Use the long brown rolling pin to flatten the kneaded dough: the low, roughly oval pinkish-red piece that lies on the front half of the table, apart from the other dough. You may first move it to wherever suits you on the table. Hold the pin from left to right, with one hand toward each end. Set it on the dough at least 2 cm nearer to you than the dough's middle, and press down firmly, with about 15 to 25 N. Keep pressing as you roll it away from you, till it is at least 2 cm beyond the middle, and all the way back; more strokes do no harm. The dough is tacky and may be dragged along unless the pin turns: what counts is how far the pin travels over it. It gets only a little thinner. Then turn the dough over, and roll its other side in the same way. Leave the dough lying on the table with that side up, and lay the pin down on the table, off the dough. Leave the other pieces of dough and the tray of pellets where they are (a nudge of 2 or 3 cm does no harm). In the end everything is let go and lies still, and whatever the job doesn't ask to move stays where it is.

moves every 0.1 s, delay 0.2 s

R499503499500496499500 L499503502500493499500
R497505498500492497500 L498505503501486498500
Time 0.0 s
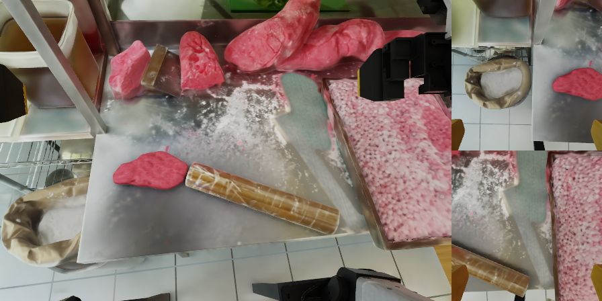C562 R562567310497587549600499508094 L425568296494589545599499514094

R495513494500487496500 L501513504500479497500
R493516491500484495500 L506518506501475497500
R492518487500481495500 L510519507501473496500
R491516486501480495500 L510517507503470497500
R491517486502479495500 L509516508504469497500
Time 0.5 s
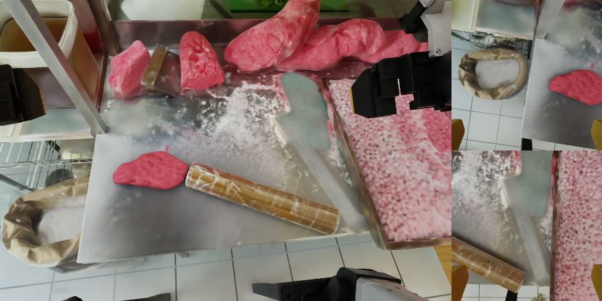C562 R562573308496590544598496517094 L427575297491592539595496530094

R490518486501479495500 L509518507503469497500
R490518487501479495500 L509518507503469497500
R490519487501479496500 L509519508502469497500
R489520487501478496500 L510523509501469496500
R488520486500478496500 L509527510500469496500
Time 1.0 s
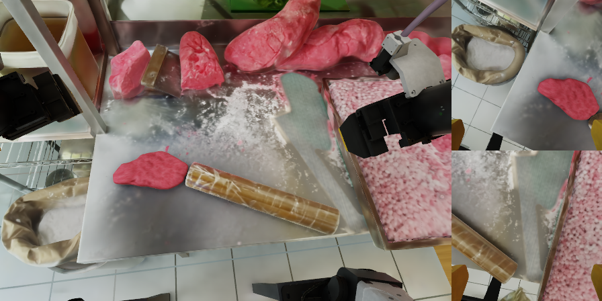C562 R560582302493592540592491539094 L434584298485593533581493558094

R488519487500478496500 L510528509499469496500
R488519487500478496500 L511527508499469496500
R488520486500478496500 L511526508499469497500
R488521486500478496500 L511527507499470497500
R488521486500478496500 L511528506498470497500
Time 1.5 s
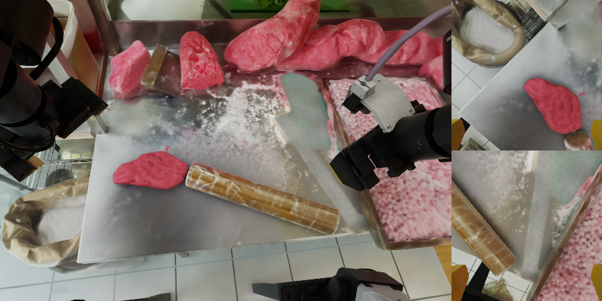C562 R558592296490594534580487559094 L440594300482595523557491582094

R489521486500478496500 L512529505498470497500
R490521486500479496500 L512529505497470497500
R490521485499479496500 L513529504497471497500
R490521485499479495500 L514530504497471497500
R491521485499480495500 L515529502496472496500
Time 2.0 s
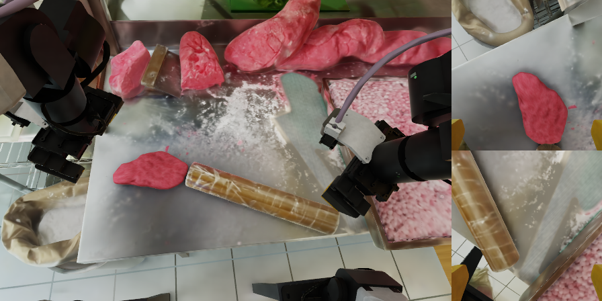C562 R555602291488595528562485577094 L445604303481597513527492596094

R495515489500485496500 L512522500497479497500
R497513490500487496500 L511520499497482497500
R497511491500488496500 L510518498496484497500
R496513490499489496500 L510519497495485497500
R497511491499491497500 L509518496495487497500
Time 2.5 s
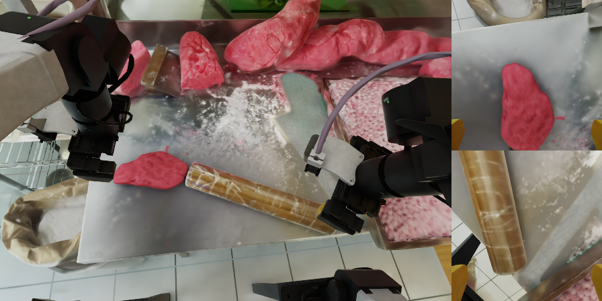C562 R552609286487596523546485588094 L449612306482598507499493600094

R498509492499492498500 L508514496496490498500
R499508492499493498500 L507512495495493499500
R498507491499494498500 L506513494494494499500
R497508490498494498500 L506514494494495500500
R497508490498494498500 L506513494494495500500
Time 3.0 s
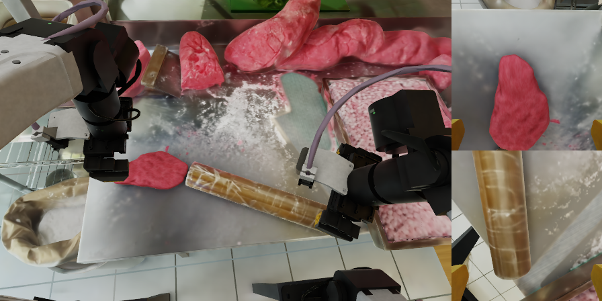C562 R551613284487597521537485592094 L451616307484599503486494599094

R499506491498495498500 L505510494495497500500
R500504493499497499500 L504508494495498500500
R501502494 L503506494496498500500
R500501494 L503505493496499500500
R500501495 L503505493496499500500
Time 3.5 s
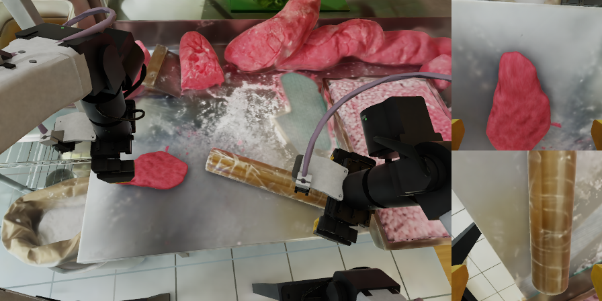C562 R551615283487597519533486593094 L452619307485599501482496598094

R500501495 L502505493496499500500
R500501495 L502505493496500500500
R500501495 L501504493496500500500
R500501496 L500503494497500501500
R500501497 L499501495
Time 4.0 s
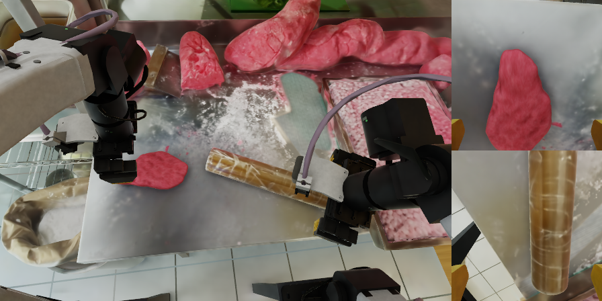C562 R551615283487597520532485593094 L453620307485599500482497598094

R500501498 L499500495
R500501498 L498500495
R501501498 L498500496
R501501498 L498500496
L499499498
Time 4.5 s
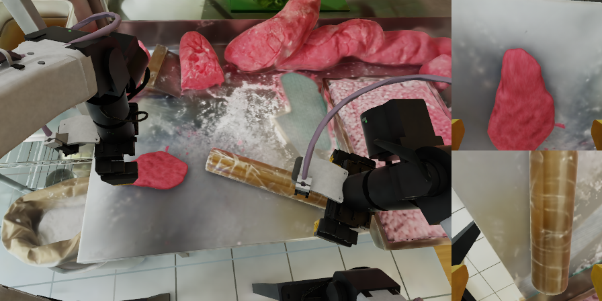C562 R551615283487597520532485594094 L453620306485599499481498598094

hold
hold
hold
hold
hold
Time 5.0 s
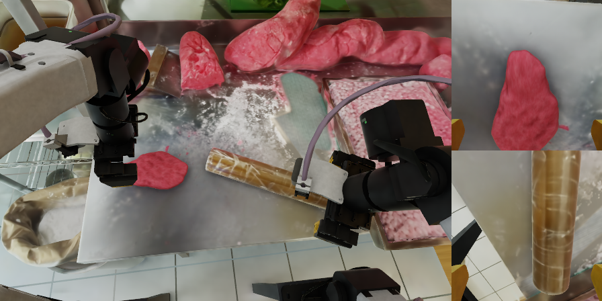C562 R551615282487597519531486594094 L453620305485599497481500598094

R502500503501498500500 L499500501
R505500506501496500500 L499501502
R511501512501496500500 L498502501
R515501517501496500500 L498503501
R518501521502497501500 L498505500
R519498524503497502500 L497506501
R517495527505499502500 L497505502
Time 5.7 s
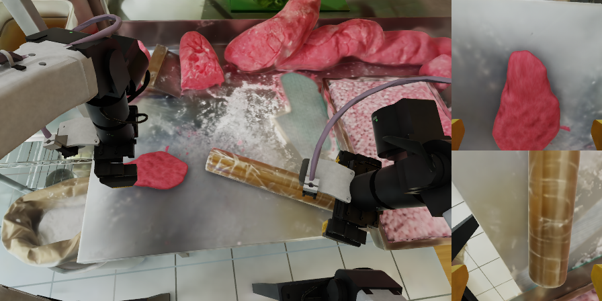C562 R556616283489598516530487595094 L453621305485599497481501598094

R515492528506499502500 L497504503
R509495530509499502500 L499508510505500499500
R505500530511498501500 L500512516508500498500
R502511527511498501500 L501522519509500498500
R500524523509499502500 L501531520509500498500
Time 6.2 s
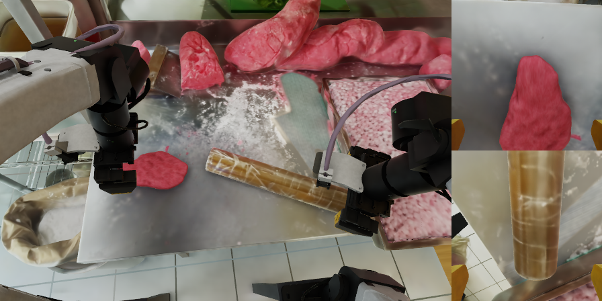C562 R563619287490598515531489594094 L452623302484599494481503598094

R499536515506499503500 L501539517507500499500
R498540513504500503500 L500542515506500499500
R498534512504500502500 L500538514506500499500
R498529511504500502500 L500532513506500499500
R498520510504500502500 L500522513506500499500
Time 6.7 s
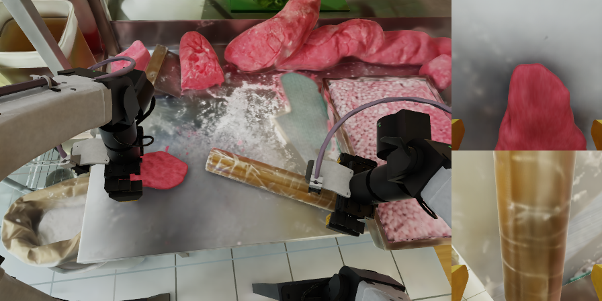C562 R563631288490598516530488595094 L452636302484598493482504598094

R498515509503500503500 L500517511505500499500
R497507510503500503500 L500510510504500499500
R497503509504500503500 L500508510504500499500
R497501508504500502460 L500508510504500499460
R497501507503500503460 L500508510504500499460
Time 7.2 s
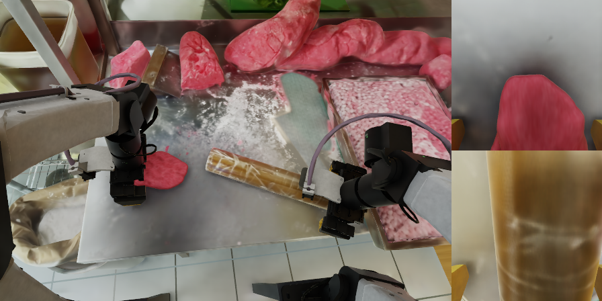C562 R563638288490598516530488595094 L452642302484598494482503598094

R497500507503500503460 L500507505501500498460
R497500505502500503460 L500507503501499498460
R497500504501500503460 L501507502501500498460
R496500504501500503460 L502507502501500498460
R496500503 L501502499499500499490
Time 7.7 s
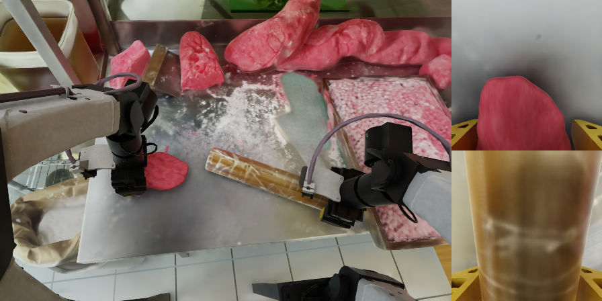C562 R563639289490598518530486594058 L452643304483599497482500598064

R497500503 L500498496498500499490
R497500503 L500492497
R497500503 L500487497
R497500503 L500483496
R497500503 L500481497
R497500503 L500479499
R497500503 L501476502
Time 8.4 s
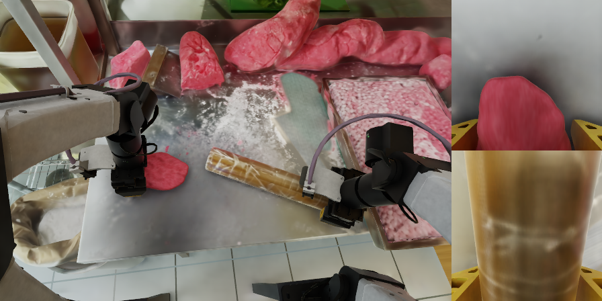C562 R563639289489598518530486594058 L452643303483598496481501598064

R497500503 L502474507503500498490
R497500503 L503473512505500498490
R497500503 L503472513506500497490
R497500503 L503473512506500497490
R497500503 L503475511506500497490
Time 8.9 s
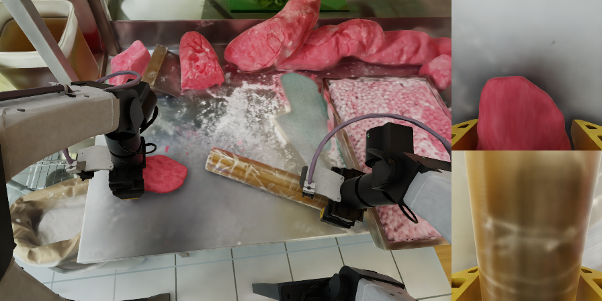C562 R563639289489598518530486594058 L452641302482598492481505598064

R497500503 L503476510506500497490
R497500503 L503476510506500497490
R497500503 L503476510506500497490
R497500503 L503476510506500497490
R497500503 L503478510506500498490
R497500503 L502484507505500498490
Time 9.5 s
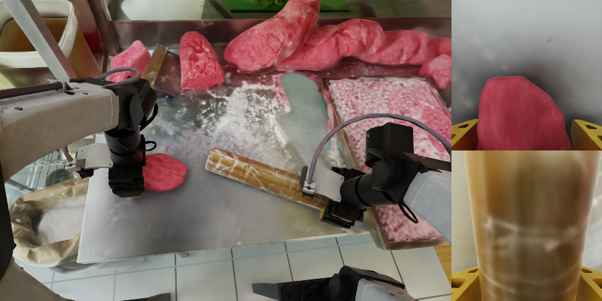C562 R563639289489598518530486594058 L452639302483598493481504598064

R497500503 L500492503
R497500503
R497500503 L499502499
R497500503 L499502501
R497500503 L499502501
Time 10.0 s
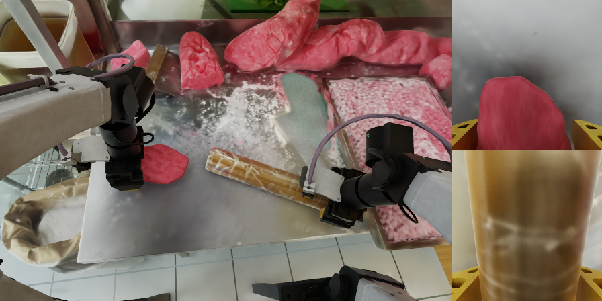C562 R563639289489598518530486594058 L453634304485599497481500598064

R497500503 L499502501
R497500503 L500502501
R497500503 L500502501
R497500503 L500502501
R497500503 L500502501
R497500503 L500502501
R497500503 L500502501
R497500503 L500502501
R497500503
R497500503
R497500503
R497500503
R497500503
R497500503
R497500503
R497500503
R497500503
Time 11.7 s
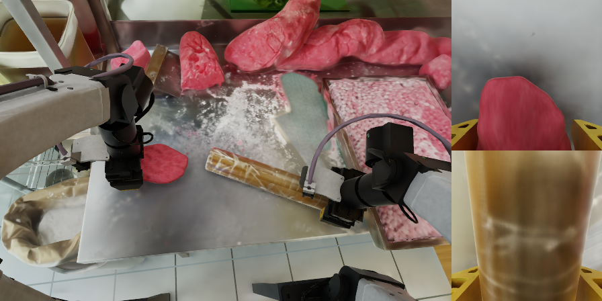C562 R563639289489598518530486594058 L452634305485599498481499598064

R497500503 L500502499
R496498502 L500501501499506500490
R496497500499500502490 L499501504499513500490
R496494500499498502490 L499501507499520501490
R496490501500497502490 L499501511499524501490
R495488503501494502490 L499501513500527501490
R494485504501491501490 L499501516500529501490
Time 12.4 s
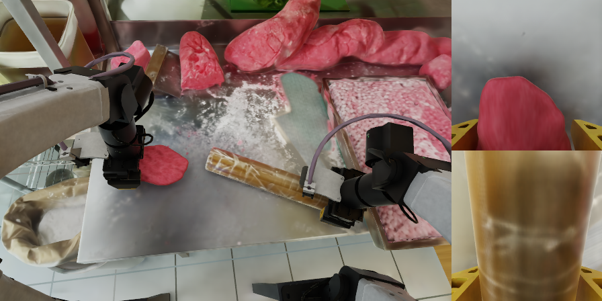C562 R563639289489598518530486594058 L452634305485599499493500600064

R494485505502487501490 L499499518501529501490
R494485507502485501490 L500499520501530501490
R494486509503482501490 L502497521502530501490
R493487510503481501490 L504496523502530501490
R492488510503480501490 L507496523503530500490
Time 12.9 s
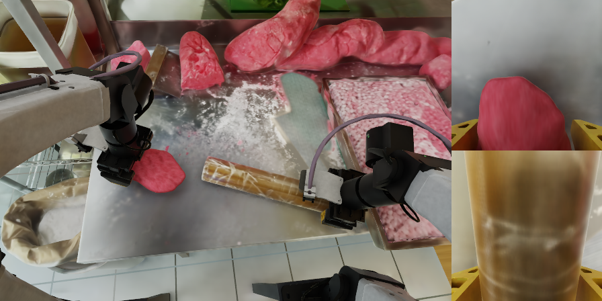C562 R562638288487598515521488597058 L452635308486599502526502596064

R492488510503480501490 L510496523502530500490
R492489510503482501490 L514496522502530500490
R493490510503484501490 L518496522502530500490
R494493510503487501490 L521496522502530499490
R494495510503489501490 L526496521502531499490
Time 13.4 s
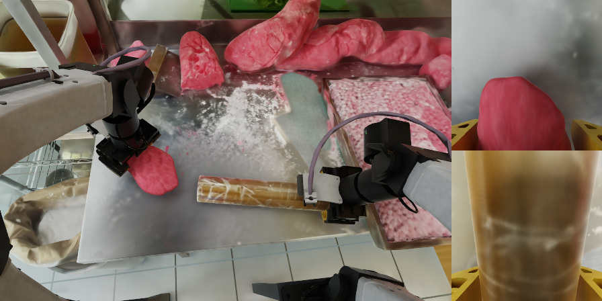C562 R561638290484598513502487599058 L453635313487599506557502582064

R495497509503492501490 L530496520502531498490
R495500508502493501490 L532496519502531498490
R495502506502494501490 L533496519502531498490
R495503505501494501490 L534496519502531498490
R495504503501495501490 L536496518502531498490
